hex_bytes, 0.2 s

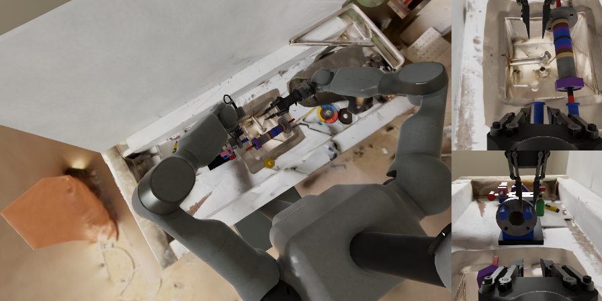R 197 942 349, -79 42 -44, -48 0 87, 27. L 69 910 273, 29 94 16, 48 0 -88, 27. Camera 1069, 0 98 18, 100 0 0

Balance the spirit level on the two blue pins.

800800800800800800B158398096A0800800800B1E
